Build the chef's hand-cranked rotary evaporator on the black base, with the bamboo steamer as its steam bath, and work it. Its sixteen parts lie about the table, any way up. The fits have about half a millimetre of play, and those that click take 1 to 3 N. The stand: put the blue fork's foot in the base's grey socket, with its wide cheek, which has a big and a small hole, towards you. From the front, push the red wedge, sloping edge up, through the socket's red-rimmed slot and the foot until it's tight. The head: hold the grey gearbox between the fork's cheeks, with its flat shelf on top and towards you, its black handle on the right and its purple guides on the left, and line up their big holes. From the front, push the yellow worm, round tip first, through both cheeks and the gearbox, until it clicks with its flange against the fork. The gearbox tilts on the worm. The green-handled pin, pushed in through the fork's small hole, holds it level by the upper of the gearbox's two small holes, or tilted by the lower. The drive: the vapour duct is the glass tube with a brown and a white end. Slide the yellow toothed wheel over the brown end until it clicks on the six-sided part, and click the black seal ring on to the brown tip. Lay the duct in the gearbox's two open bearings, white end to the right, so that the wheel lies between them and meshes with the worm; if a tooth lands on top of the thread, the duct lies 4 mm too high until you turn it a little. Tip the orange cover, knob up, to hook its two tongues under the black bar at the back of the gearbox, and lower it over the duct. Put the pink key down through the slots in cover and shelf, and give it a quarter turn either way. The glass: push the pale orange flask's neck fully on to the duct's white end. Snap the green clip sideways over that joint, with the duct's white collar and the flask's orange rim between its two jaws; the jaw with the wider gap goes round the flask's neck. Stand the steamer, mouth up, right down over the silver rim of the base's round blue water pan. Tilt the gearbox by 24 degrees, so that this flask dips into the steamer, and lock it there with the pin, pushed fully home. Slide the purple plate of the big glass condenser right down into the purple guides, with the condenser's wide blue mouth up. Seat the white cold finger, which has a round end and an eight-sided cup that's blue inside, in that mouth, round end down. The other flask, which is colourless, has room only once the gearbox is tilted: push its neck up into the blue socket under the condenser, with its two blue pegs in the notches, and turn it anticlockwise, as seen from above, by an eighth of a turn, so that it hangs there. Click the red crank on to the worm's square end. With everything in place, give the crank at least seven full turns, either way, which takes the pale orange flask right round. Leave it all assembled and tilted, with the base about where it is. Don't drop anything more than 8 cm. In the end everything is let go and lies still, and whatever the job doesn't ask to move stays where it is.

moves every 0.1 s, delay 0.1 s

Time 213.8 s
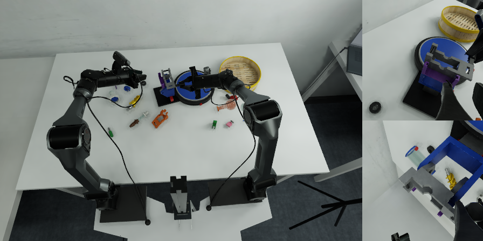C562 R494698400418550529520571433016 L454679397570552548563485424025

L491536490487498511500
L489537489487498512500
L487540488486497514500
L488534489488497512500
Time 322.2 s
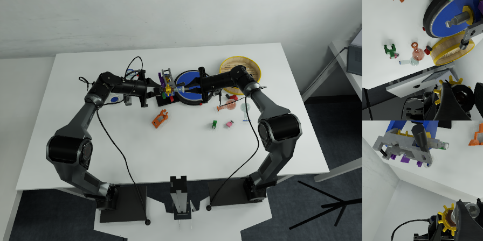C562 R500680380417553515507538408014 L473678377572562531492463592026

L508500496500502499490
L507499496
L506499496
L506499496
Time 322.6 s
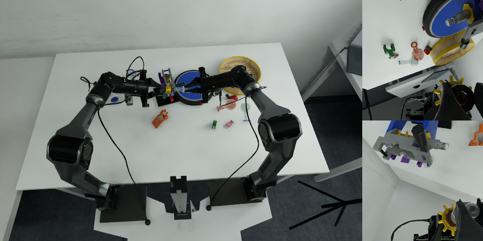C562 R500680380417553516507538408014 L474678378572562532492462592026

L502500497
L500499499499500500490
L497500500
L496500501500499500490
L496500501
L496500501
L496500501
L497500501
L496500501
L497500501
L497500501
L498500500
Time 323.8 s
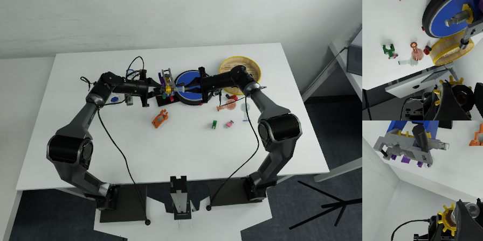C562 R500680380417553516507538408014 L474678378572562532492462592026

hold
L499500500500500500514
L499500500500500500514
L499500500500500500510
hold
